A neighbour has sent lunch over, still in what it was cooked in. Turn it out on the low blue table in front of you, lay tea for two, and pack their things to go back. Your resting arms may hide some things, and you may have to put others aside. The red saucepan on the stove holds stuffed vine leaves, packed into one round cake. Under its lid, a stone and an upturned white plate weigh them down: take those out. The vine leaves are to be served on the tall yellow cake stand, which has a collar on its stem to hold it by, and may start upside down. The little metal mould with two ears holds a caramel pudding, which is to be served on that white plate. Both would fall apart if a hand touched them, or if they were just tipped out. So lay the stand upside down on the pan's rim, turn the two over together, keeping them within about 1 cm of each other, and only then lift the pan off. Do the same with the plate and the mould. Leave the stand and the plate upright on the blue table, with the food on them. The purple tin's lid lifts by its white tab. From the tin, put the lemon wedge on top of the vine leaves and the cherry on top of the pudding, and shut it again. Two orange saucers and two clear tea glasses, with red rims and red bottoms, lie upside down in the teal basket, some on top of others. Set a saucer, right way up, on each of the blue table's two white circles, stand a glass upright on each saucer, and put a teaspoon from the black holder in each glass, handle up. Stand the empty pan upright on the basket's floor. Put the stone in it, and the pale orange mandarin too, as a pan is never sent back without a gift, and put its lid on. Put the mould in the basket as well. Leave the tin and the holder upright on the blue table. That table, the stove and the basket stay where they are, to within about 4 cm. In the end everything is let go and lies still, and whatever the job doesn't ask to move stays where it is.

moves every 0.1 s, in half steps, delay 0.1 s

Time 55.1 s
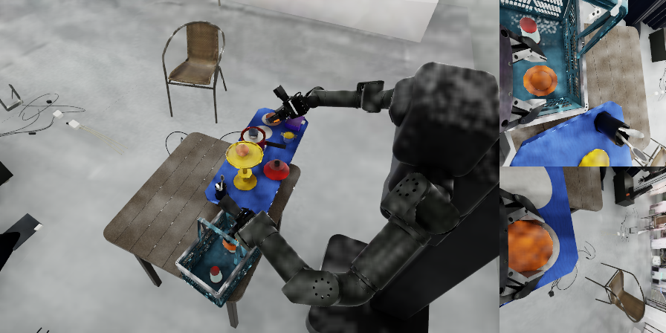C549 R528765571439567544559502580081e629693512 L482763396461587531563501577067e550690317

R495498496
R495498496
R496498498
R496498498
R496498498
R496498498
R496498498
hold
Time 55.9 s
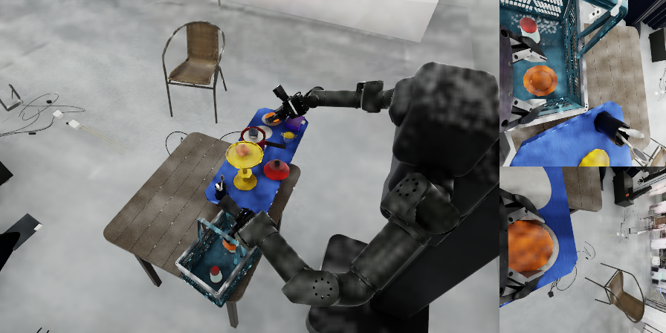C549 R527765570439566543559502581081e629692512 L482763396461587531563501577067e550690317

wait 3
L498506501
L498512501
L497526502
L496536505
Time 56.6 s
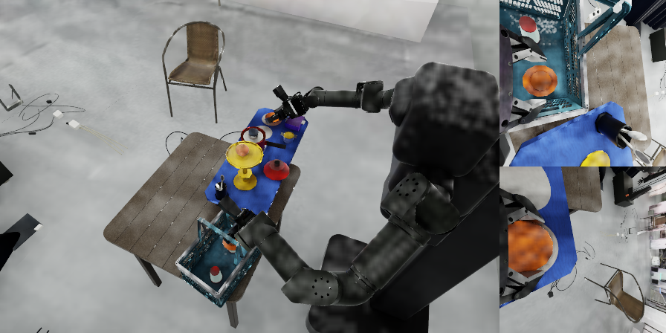C549 R527764570439566543559502581081e628692512 L481765396460586531563501577067e550691318

L501538504
L502534503
L500528500
L501526502
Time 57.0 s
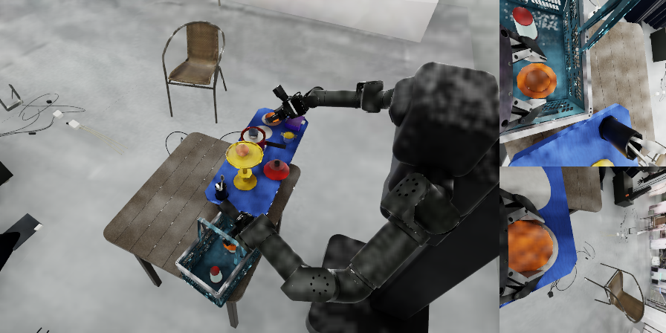C549 R527764570439566543559502581081e628692512 L481771397461587531563501577067e550693320

L500522503
L500520503
L501514502
L501512502
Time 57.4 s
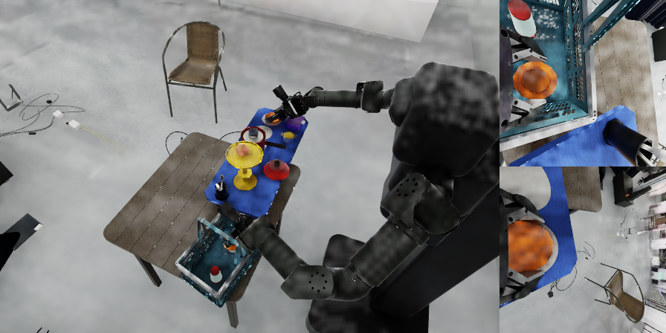C549 R527764570439566543559502581081e628692512 L481775397461587531563501577067e550694322

L500516500
L500516500
L501512502
L501508502
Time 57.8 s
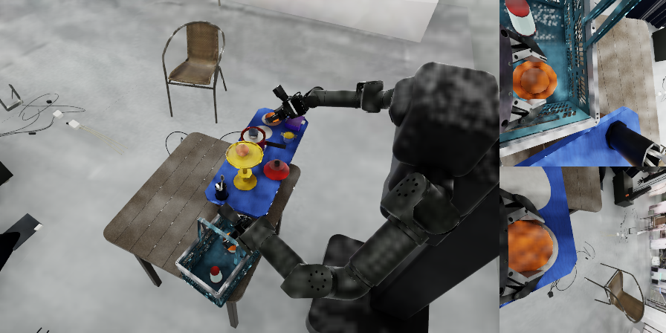C549 R527764570439566543559502581081e628692512 L480777397461587531563501577067e550695322

L501506502501500502460
L502504499500500503460
L504504499500500500460
L503502500500500500460
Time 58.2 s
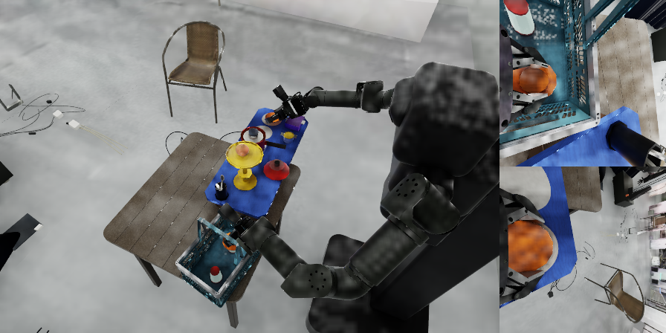C549 R527764570439566543559502581081e628692512 L480778398460586531563502578046e550695323

L502502499500500500460
L502502499500500500460
hold
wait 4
R500500500502500499527 L503498498
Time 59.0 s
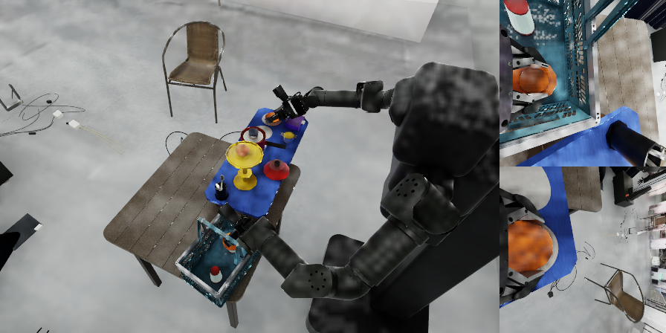C549 R527764570439566544559502581081e628692512 L480778398460586531563502578046e550695322

R500500500502500499527 L503494498
R499500498500498500524 L505478496
R502502499500500500509 L504460495
R506496498 L500440497
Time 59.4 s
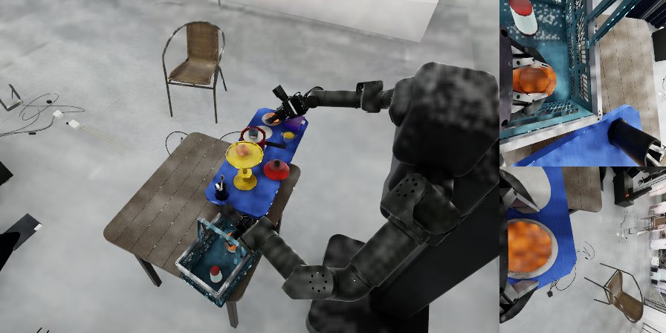C549 R527764570439566544559501581107e629692513 L482775397460587531563501577046e551694320

R511490494 L501428502
R521480491 L503420513510504500490
R526474488 L504418522520510503490
R524474489 L502430516520510503490
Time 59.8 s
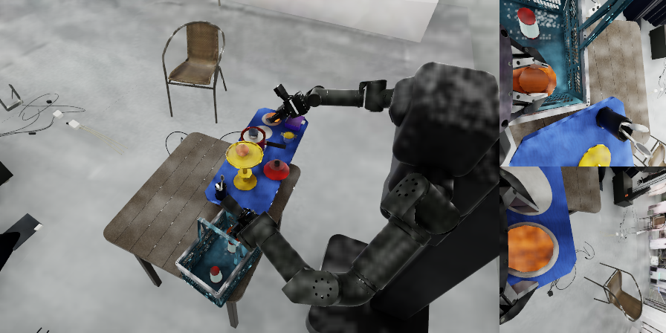C549 R529760568439566544559501580107e634692514 L484761399462585537566496575046e550690316

R525476483 L506434518518508501490
R526476478 L510430523521508501490
R525474473 L511424527522510503490
R518486484 L505454514514506502490
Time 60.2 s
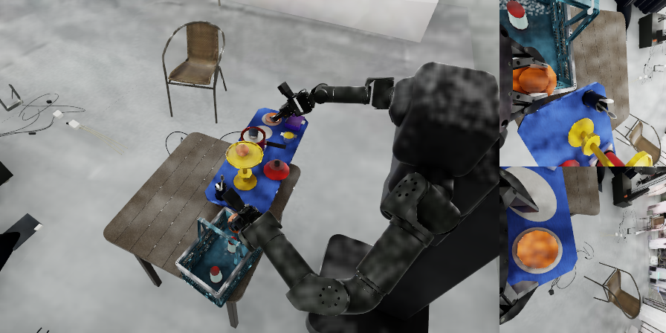C549 R533755564439566544559501580107e642691516 L487748404465578552571486569046e551686310

R514490479496500511500 L509454516514506502490
R516488468490502520500 L523444523518510501490
R521488461489504521500 L525432529521510501490
R520490460489502518500 L533440527523510500490
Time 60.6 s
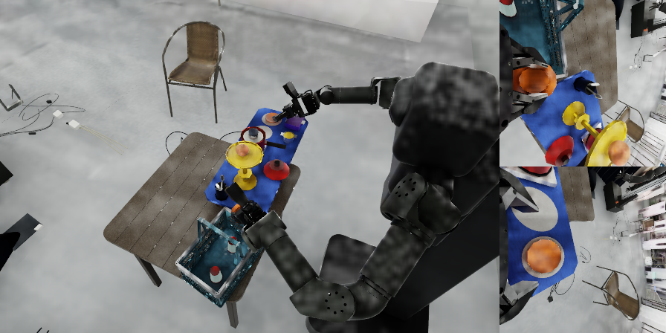C549 R534751559433561542559510580107e649691517 L491740408468572561574479564046e553684306

R517494457489502518500 L542444528523510500490
R516492458487502520500 L547450525521510501490
R512500473493500510500 L527468515514506502490
R512498476493500510500 L529472515513506500490e514504489
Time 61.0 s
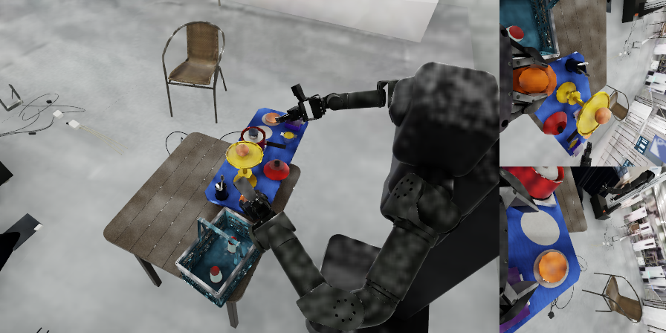C549 R537749550425554538558525577107e658693515 L500729414473562574579470554046e556682301

R512490466489500516500 L541460524518510501490e517504487
R514492456488500517500 L551452531521510501490
R512498473492500509500 L532472516513506500490
R512496466487500513500 L533472517514508499490
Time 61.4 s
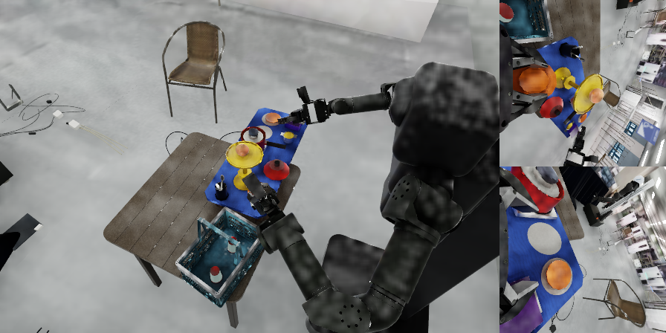C549 R538747543420549535555536575107e663694513 L508723419478553582582464545046e559683299

R514486452483498521500 L544462524520510500490
R514496456487498515500 L536470520516506501490
R515496453484498515500e530516477 L536474518516506501490
R513486442479498521500e535520470 L544466524520510503490
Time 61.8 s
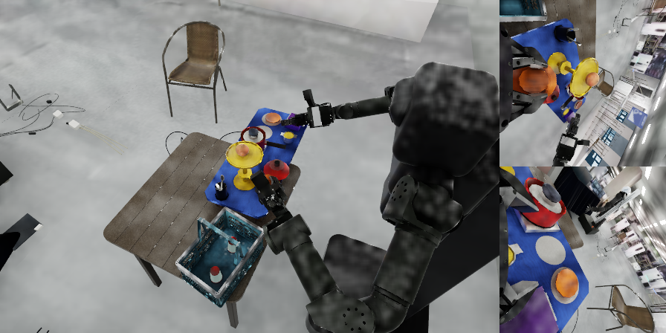C549 R539745536414542530549549572107e668695511 L515717422482544588584460537046e561683297

R518486431474496525500 L553468530524514502490
R519488430473494523500 L553474530527514499490
R519488433473494521500 L549482528526512498490
R519486433472494519500 L546490528523512497490
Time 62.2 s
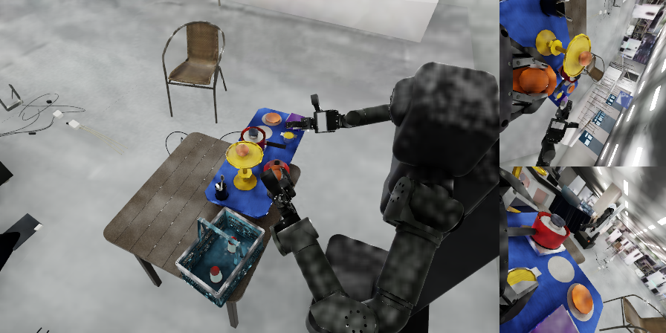C549 R542741522407531521537568563107e674698506 L525711428490528596587455522046e564685297

R519484433472494519500 L538492524520510500490
R519484433472492519500 L530496520517508499490
R518486431471492517500 L525496516514506499490
R516486432472492516500 L521496514512504499490
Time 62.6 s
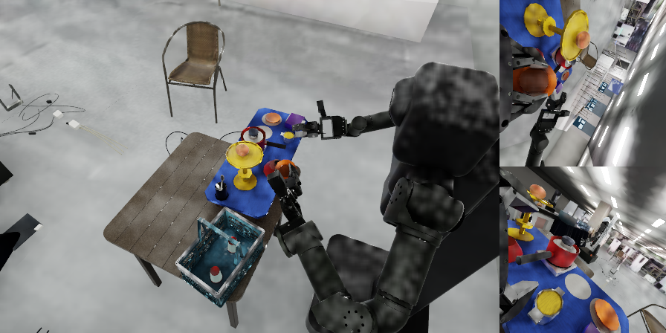C549 R545737508403520511523584549107e680700501 L532710432497514599588453510046e566690298

R516484432471490515500 L517494512510504500490
R517484434469488516500 L516496511510506500490
R517484434471488515500 L516496511510506500490
R516486432470488513500 L516496511510504500490
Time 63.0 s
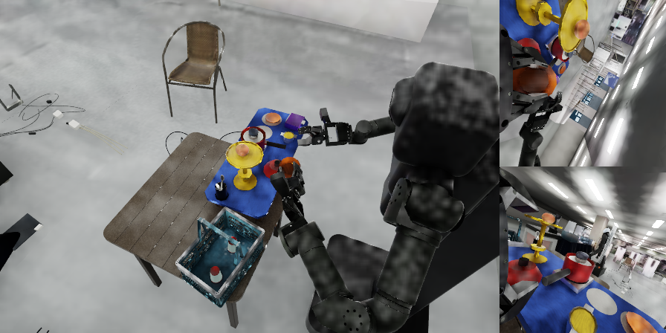C549 R548732493400508499507595529107e684701496 L536709435501506600588452502046e568694300

R517484429468486511500 L516494511510504500490
R517484429470486510500 L514496512510504500490
R518484431470486510500e513508477 L508496507
R518484431469484509500 L502498503
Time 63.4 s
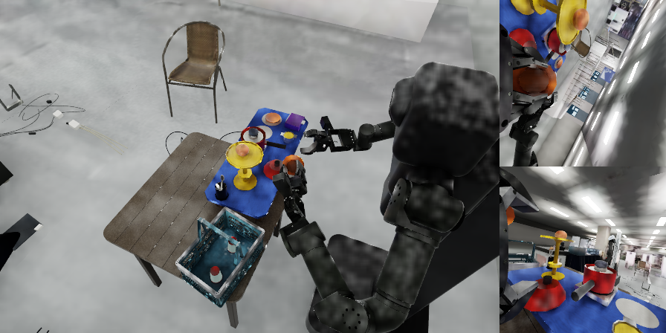C549 R551728478401498488497600508107e686703493 L539709436503501600588452497046e569696302

R516484432469484509500
R516482432469484509500
R517484429469482506500
R518482431469482506500
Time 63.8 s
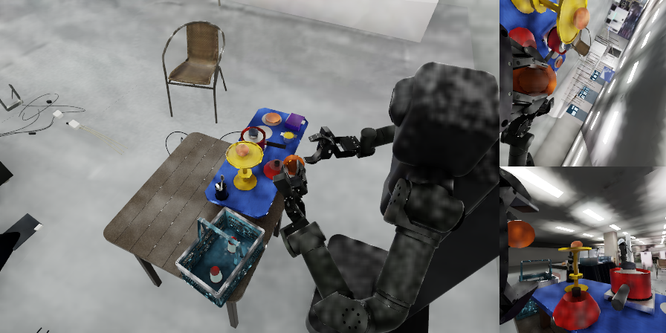C549 R553724466403489479492599488107e687704490 L539709436503501600588452497046e569697302

R515482433468480507500
R513482435468480507500
R507484447472482503500
R504486452477484503500
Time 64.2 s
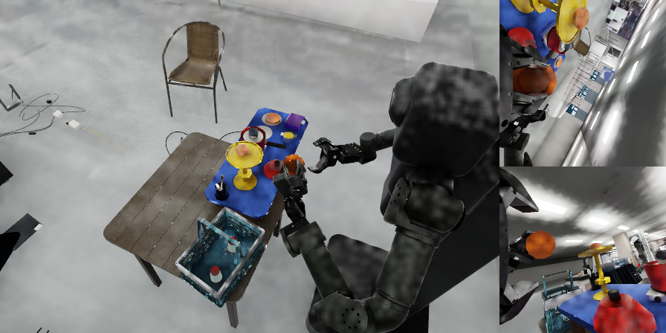C549 R557720452408479469491593463107e685706488 L539708437503500600588452497046e569697302

R496488462485490504500e489518483
R491490469491496502500
R487490477
R487490483497498500500
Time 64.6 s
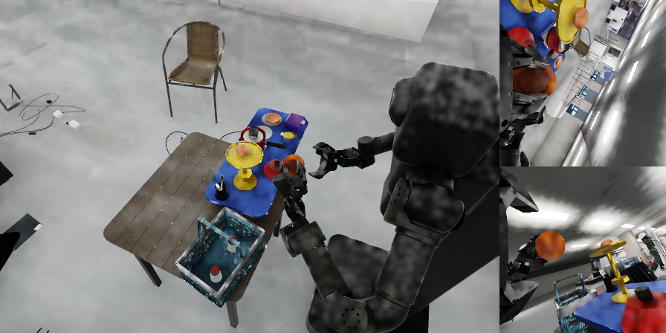C549 R556718446409475466492590457107e683709486 L539708437503500600588452497046e569697302

R485492487
R484494489
R491496494
R492498496
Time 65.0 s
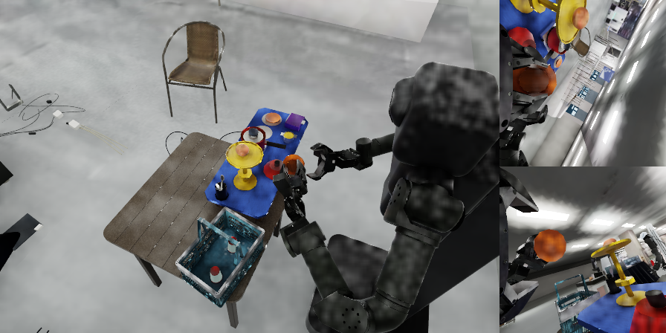C549 R553716443409475466492589456107e681711484 L539708437503500600588452497046e569697302

R491498494
R491496494
R489496496
R488496494
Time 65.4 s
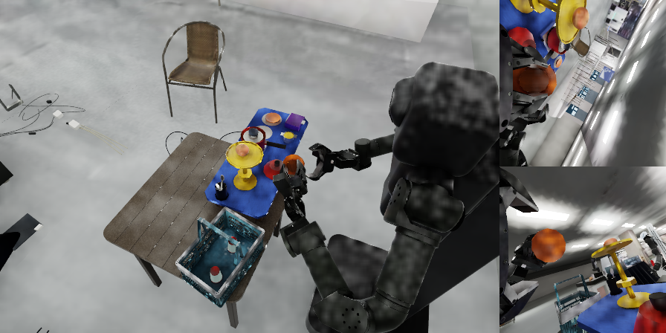C549 R551716442409475466492589456107e680712483 L539708437503500600588452497046e569697302

R489498496
R496500498
hold
hold
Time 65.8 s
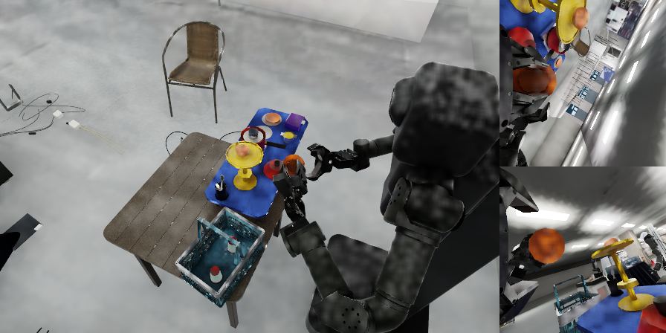C549 R549715441409475466492589456107e678713483 L539708437503500600588452497046e569697302

hold
R496500498
R489498496
R477492493
R467490490
R467488490
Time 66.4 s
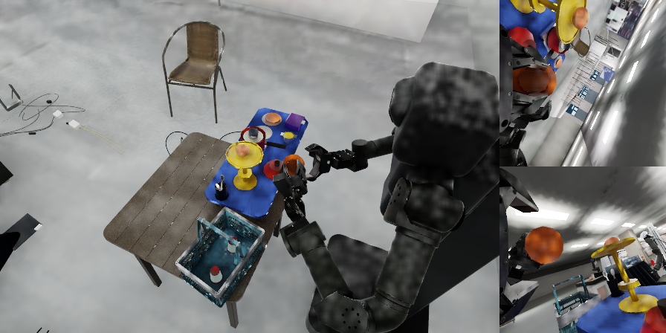C549 R546715440409475466493589456107e676714482 L539708437503500600588452497046e569697302

R471488492
R477490493
R480492493
R481494495
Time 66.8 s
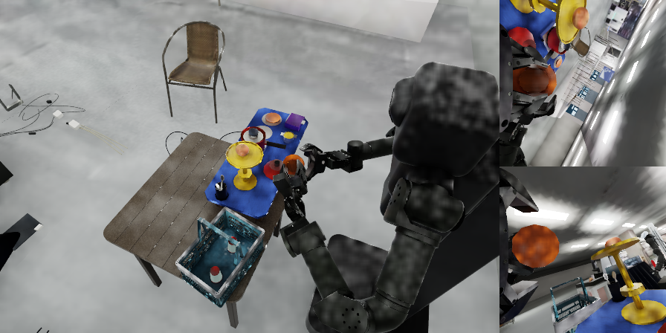C549 R541713438409475466492589456107e671717480 L539708437503500600588452497046e569697302

R484496495
R488496497
R489496496
R488496497
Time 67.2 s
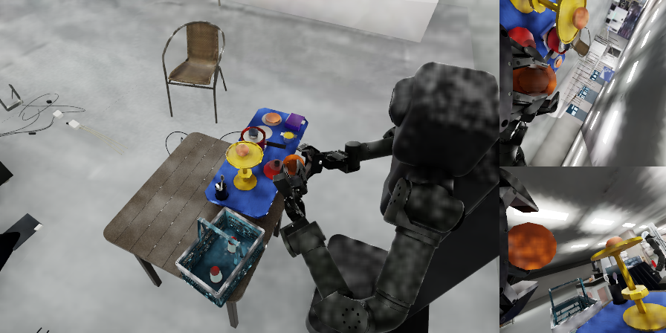C549 R538712438409475466492589456107e669718479 L539708437503500600588452497046e569697302

R489498496
R490498497
R492498496
R496498498501500502460
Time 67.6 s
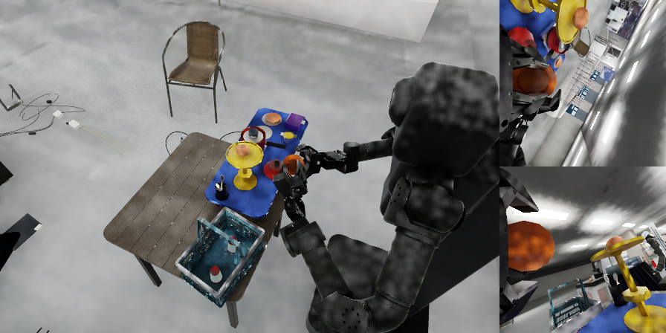C549 R536711437409475466492589456107e667719478 L539708437503500600588452497046e569697302

R499500498500500500460
R500500500500500500460
R500500500500500500460
R500500500500500500460
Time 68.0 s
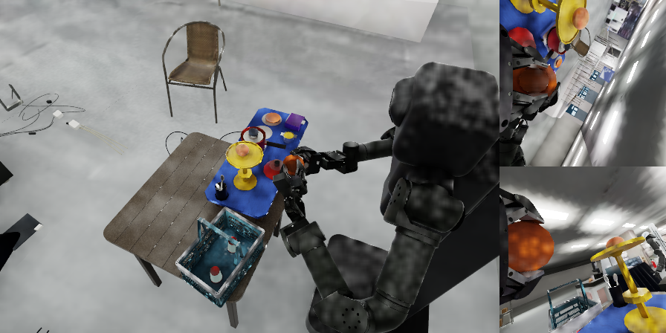C549 R536711437409475466492589456081e667719478 L539708437503500600588452497046e569697302

R500500500500500500460
hold
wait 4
L500500500500500500530
L500500500500500500530
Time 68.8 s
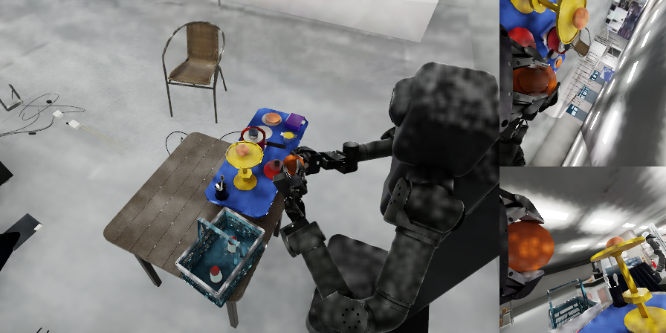C549 R536711437409475466492589456081e667719478 L539708437503500600588452497048e569697302

L500500500500500500526
L500500500500500500509
hold
hold
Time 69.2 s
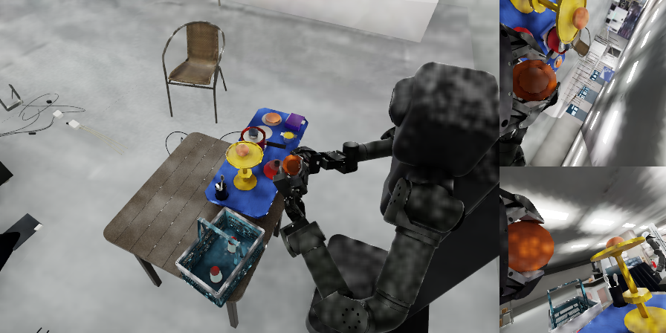C549 R536711437409475466492589456081e667719478 L539708437503500600588452497074e569697302

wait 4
L500500493
L499500488
R502502506503502500490 L498502471
R503504513506502501490 L497502457
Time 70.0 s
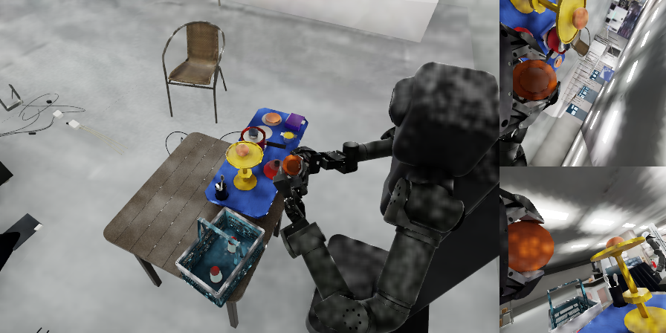C549 R536711437409475466492590456081e667719479 L539708434504500600588453496074e570694299

R503510530513506497490 L488498441
R504516545520510497490 L482492433
R502520556526512498490 L473482435496498501488
R499522564529512495490 L469478440494498499488
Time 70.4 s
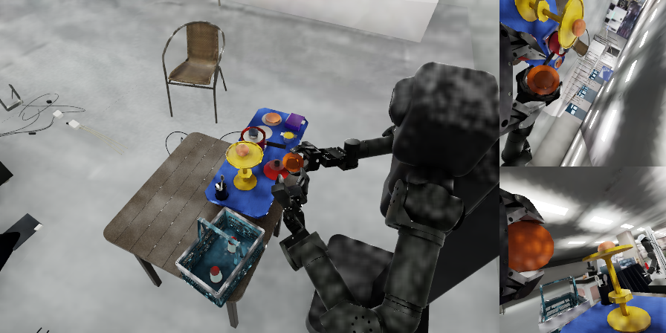C549 R536714444407481468491595469081e669717482 L536705422503500600588452497072e570684292

R493522570534512495490 L465470444494498499491
R492520572534512495490 L462470446493498500500
R489518571534512495490 L458466449493498500500
R488518570534512495490 L458466452493498500500
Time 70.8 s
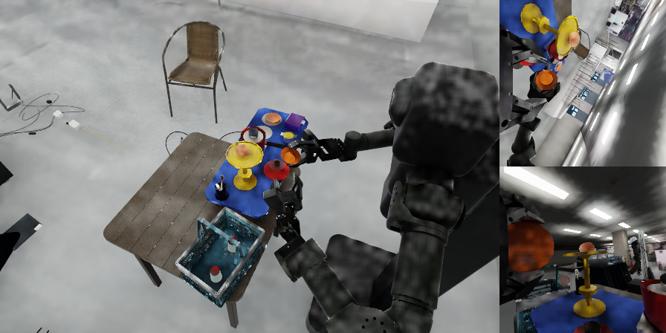C549 R534719458404492473494600493081e670713488 L529698412503503600587451499063e568670286

R488518570534510495490 L454474450491496502500
R487520573534510495490 L452480446488496501500
R486520574534510492490 L452496446487496500500
R487520573534508492490 L447508447486494501500
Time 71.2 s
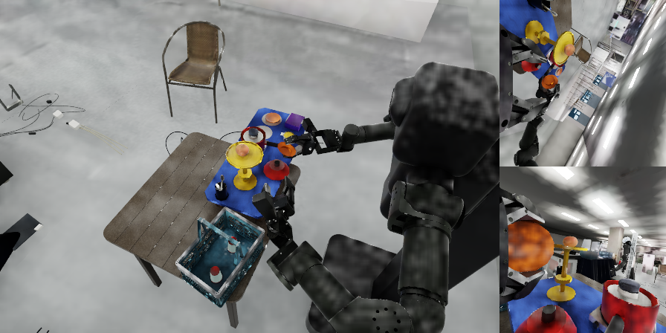C549 R532724470402501478498599514081e670711493 L521693403501508600587451503063e567657284

R487516573534506492490 L448524449484492499500
R487518573534506492490e491484524 L452534451483494498500
R488516570536506490490e488486524 L454540452482494496500
R487518573534506489490 L450538455482492499500
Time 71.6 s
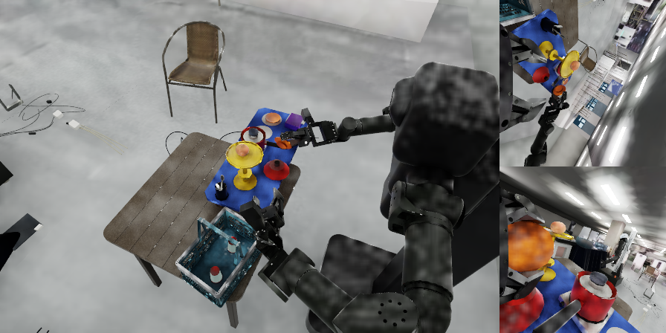C549 R530728484402512484506593537081e668707499 L512699394497518598586451512063e567650284

R487516573533504490490 L450536455483492501500
R487518573534502489490 L453536455484494499500
R488518570533500487490 L453536455484494499500
R486518571533500487490 L452534456484492499500
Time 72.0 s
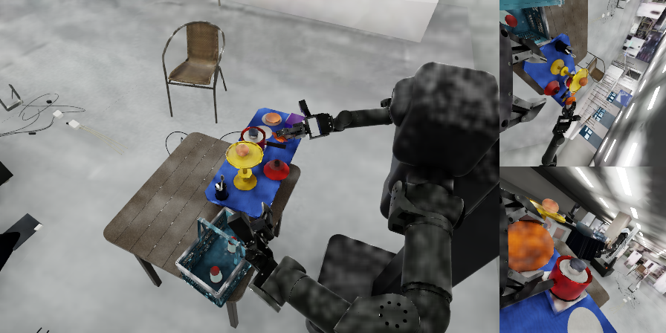C549 R528733498403523491514580558081e665703505 L503707385494531595585452521063e566652284

R487518573532500486490 L450534458484492499500
R489518571532500486490 L450534458486494498500
R487516573533498485490 L450532458487492500500
R486518571532496483490 L449532456487492500500
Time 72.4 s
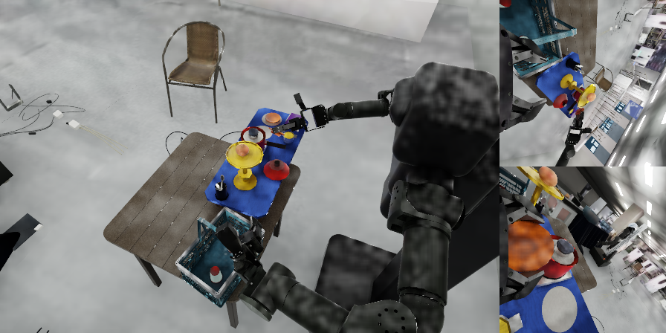C549 R526738514407537498522560577081e659698511 L493716375489543590583454531063e566659285

R486514574531496484490 L452534456484492499500
R487514573531496484490 L450532458484492499500
R485516569531494484490 L450532458486494498500e489544518
R483518566529492483490 L453534458486494498500e486542521
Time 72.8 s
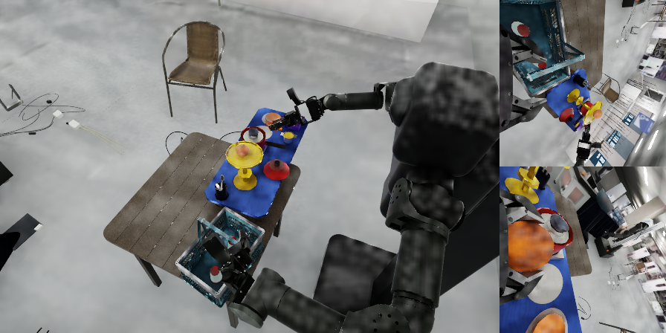C549 R524742526411546503525542587081e653694514 L485723366487552584581457539063e565665287

R478522560528492481490 L451530462487492500500
R472524552528492481490 L452532461486492501500
R471520532522492483490 L464530472487494500500
R475516517516492488490 L476524485490494497500
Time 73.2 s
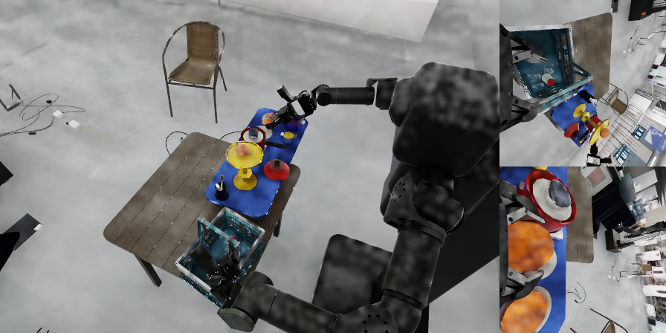C549 R520748538418557509524519595081e643691516 L476730358483561577579462547063e562672291

R478514511514492489490 L482522489490494497500
R481518512514492489490 L483524488489496498500
R477522513514492489490 L481538495482494499500
R477530513515494486490 L480552500475490497500
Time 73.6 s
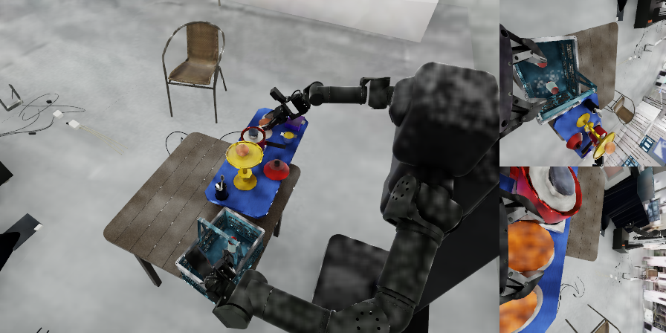C549 R516752542424564511519505598081e634690515 L472737355481570569577466555063e558675295

R480528507507496492490 L485560514472488496500
R485524504 L489562521469488496500
R492524506 L493562528469490496500
R494522502 L495560529470490497500
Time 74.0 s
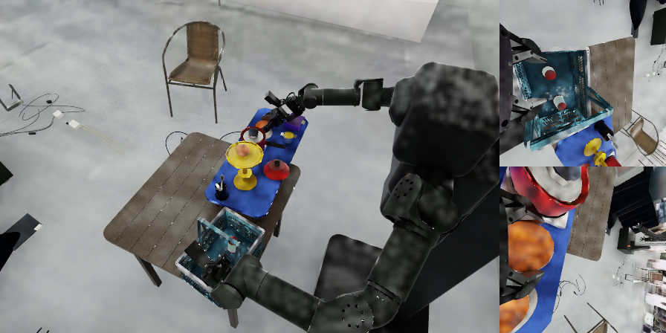C549 R513758543426566512517501599081e628691513 L469750357478584550570478568063e554680302

R496518501 L494552525475490497500
R497518500 L496546521478492497500
R497518500 L495538516480492497500
R497520500 L497534515485494497500
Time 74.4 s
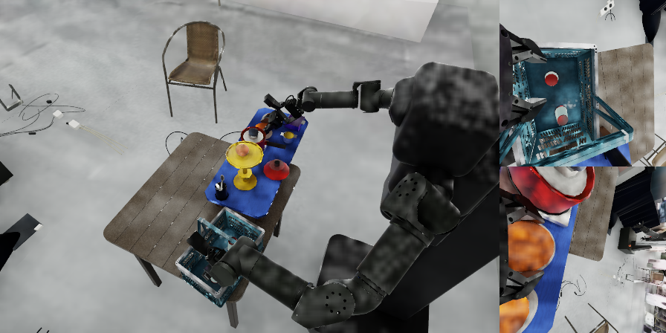C549 R512762543426566512517501599081e626692512 L468760361476591533565490575063e550685311

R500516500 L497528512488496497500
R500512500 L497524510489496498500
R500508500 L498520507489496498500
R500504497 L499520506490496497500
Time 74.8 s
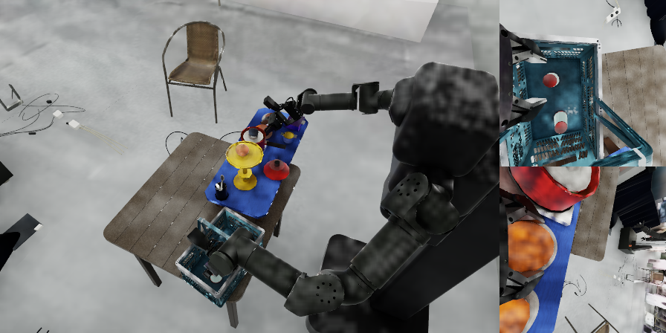C549 R512764543426566512517501599081e625693511 L467765363477594524563495578063e547688318

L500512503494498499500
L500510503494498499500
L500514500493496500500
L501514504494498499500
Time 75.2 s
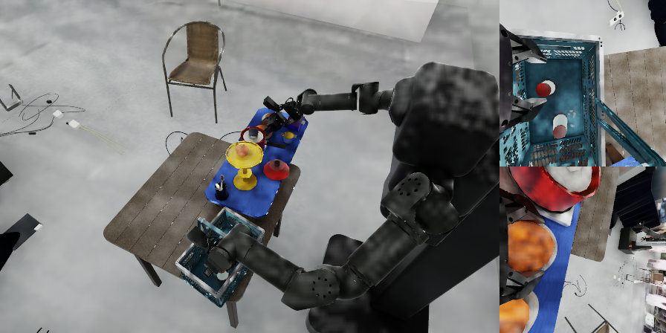C549 R512764543426566512517501599081e624693510 L467767364476595520561499579063e546688321

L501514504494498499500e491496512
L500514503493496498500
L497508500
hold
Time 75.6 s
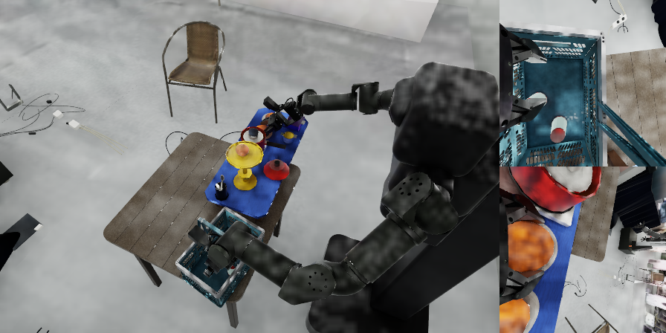C549 R512764543426566512517501599081e625693510 L467769365477596516560501580063e545688323

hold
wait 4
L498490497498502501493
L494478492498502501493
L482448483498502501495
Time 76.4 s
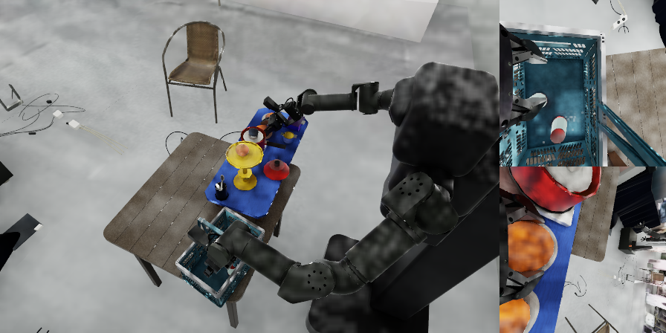C549 R512764543426566512517501599081e625693510 L467769364477596516560501580060e544687324

L475426477
L465408471500502503500
L464402470500504503500
L462398466
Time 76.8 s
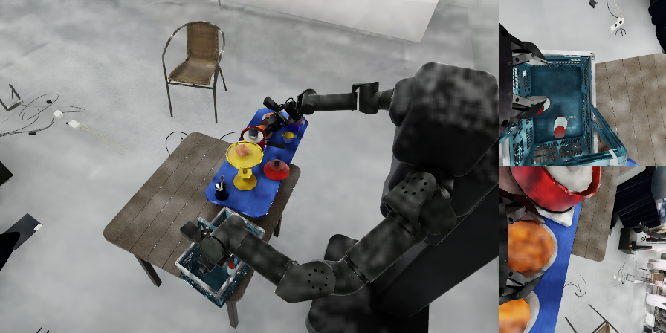C549 R512764543426566512517501599081e625693510 L463755360478596516562501579057e541680321

L463396468498504504500e479426483
L463398468498504504500e481424485
L462396464498504504500
L473412481498506504500
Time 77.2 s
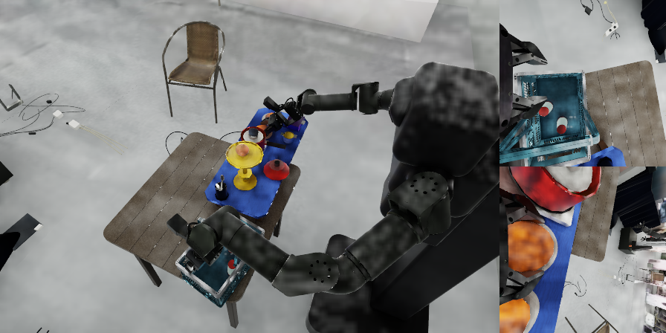C549 R512764543426566512517501599081e625693510 L457736354478596516564502576057e538668318

L484430495495508504500
L503460520495514504500
L515480539496518505500
L529498551495520504500
